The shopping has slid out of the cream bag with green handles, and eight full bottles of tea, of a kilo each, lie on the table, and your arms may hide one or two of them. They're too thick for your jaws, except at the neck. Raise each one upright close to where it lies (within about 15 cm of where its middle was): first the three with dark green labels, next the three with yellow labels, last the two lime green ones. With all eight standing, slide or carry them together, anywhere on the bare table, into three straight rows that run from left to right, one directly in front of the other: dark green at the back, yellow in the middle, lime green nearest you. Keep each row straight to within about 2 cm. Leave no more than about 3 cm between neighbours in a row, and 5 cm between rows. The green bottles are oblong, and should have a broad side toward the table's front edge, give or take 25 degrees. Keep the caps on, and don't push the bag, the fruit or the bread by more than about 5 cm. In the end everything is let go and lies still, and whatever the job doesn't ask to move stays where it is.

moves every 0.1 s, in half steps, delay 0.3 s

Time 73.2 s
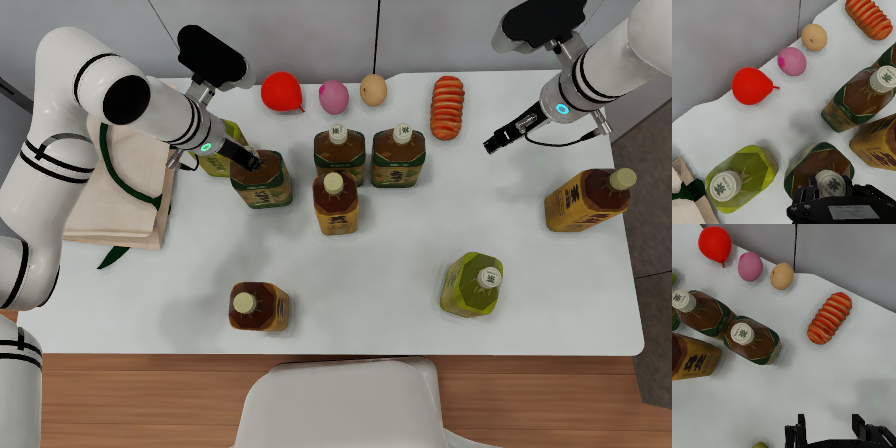C575 R564653316494599511588500548053e594575260 L460664320516597519577500436030e418599262

R628486467491502494500 L523512522
R614494469493502495500 L507520507
R599500472495502497500 L502522500
R563512479 L500514498500502500524
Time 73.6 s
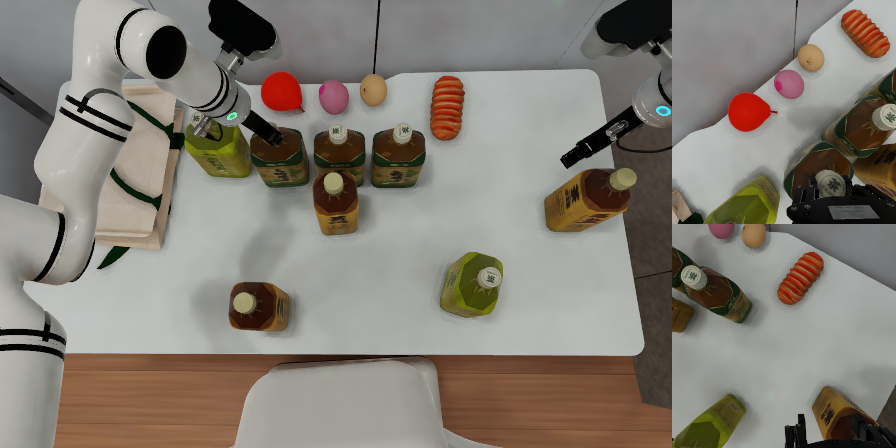C575 R590651310498600503586500550053e600573255 L467665329517596520576500435030e427596267

R537522489e507520495 L497510496498502500524
R514516497e500518500 L497506496498500500520
R505510493 L495508493496500503505
L496508493
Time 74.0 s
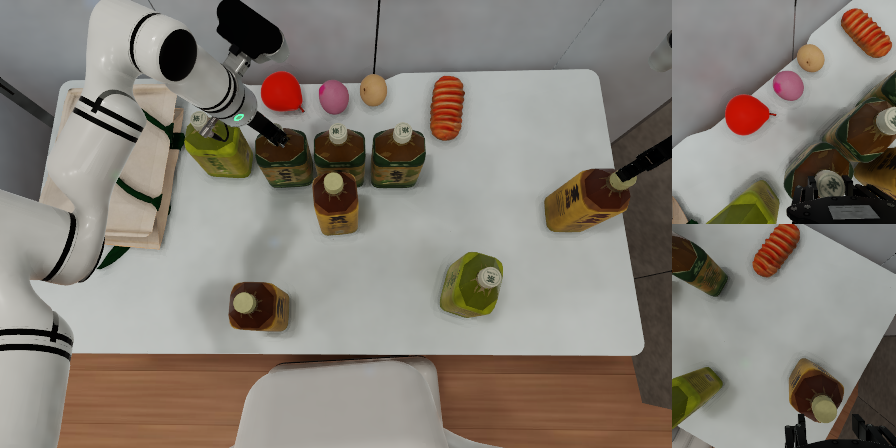C575 R604652307500600502587499550053e603573252 L468667330518596521575500434049e428596267

L496508491
L496508493
L497506495
L497504496
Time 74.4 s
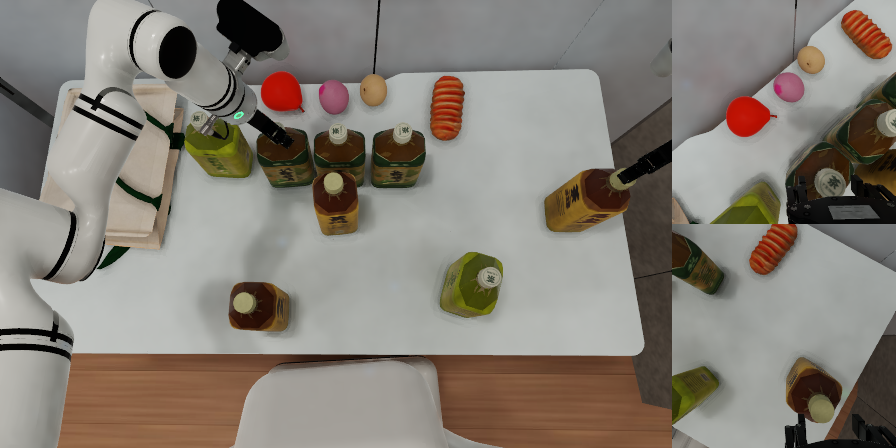C575 R604654306500600501587500549053e604575252 L468667330517596520575500434053e429596267

hold
hold
hold
hold
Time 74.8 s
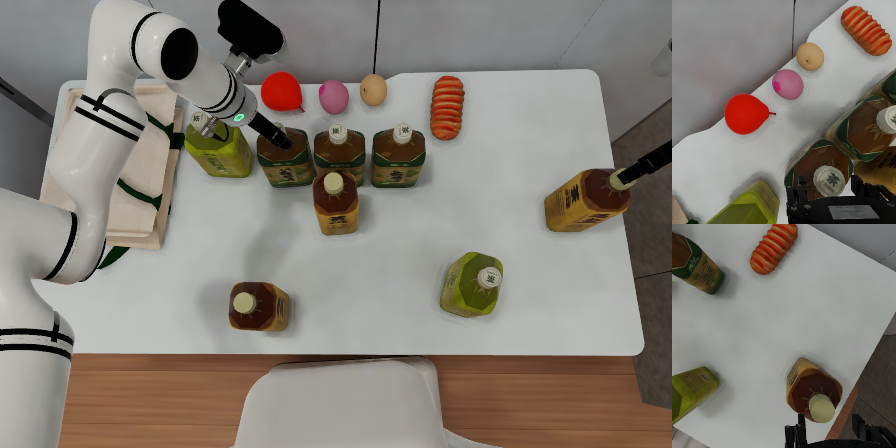C575 R604654306500600501587500549053e604576252 L467667329517597519575500434053e429596267

R500526500
R500550500
R498560500498500500492
R498556500498500500491
R498532500500500500460
R500512500500500500460
R500500502500500500467
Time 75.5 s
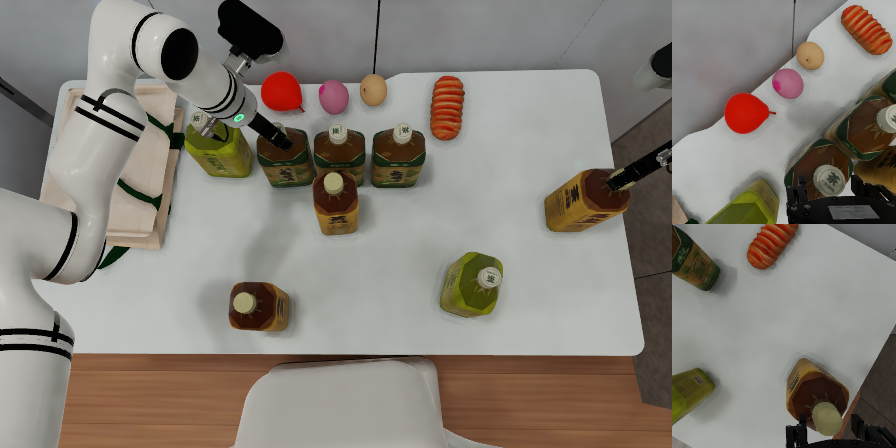C575 R604663306500600500587500549046e604579252 L467668329517597519575500434053e429596267

R498500502500500500472
R498492502500498500472
R498486502500498500472
R498480502
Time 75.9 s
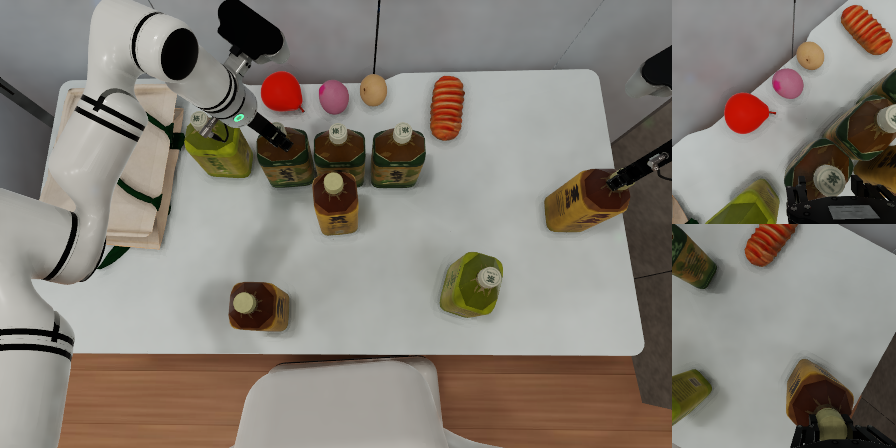C575 R604665306500600500587500549029e603580252 L467668329517597519575500434053e429596267

R501474506
R502478508
R500486508
R499492506
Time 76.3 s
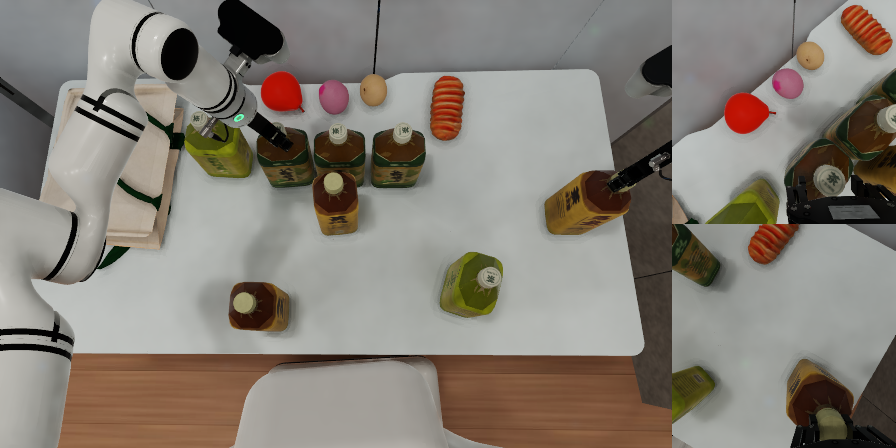C575 R604663305500600499587501550029e603580252 L467668329517597519575500434053e429596267

R499492506
R499492506
R499494506
R499496504
hold
